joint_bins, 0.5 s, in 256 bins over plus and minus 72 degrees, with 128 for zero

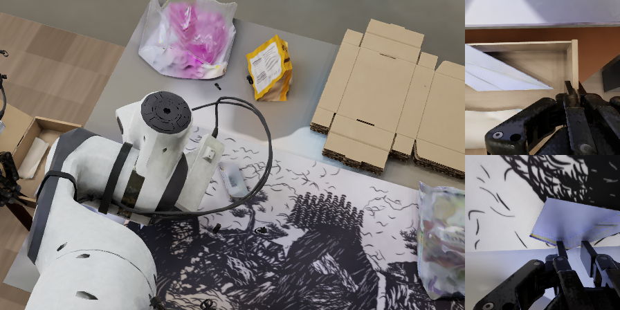R joints -84 -50 131 -108 74 138 -87, 401 217 20, 2 27 -96, -100 3 -1, 22. L joints -54 -77 115 -142 65 120 -90, 312 448 -31, 0 -55 -84, -100 0 0, 5. Camera 75 -74 960, 42 14 -90, 32 -95 0

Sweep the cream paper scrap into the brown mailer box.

123 112 127 156 124 118 148 65 128 128 128 128 128 128 128 0
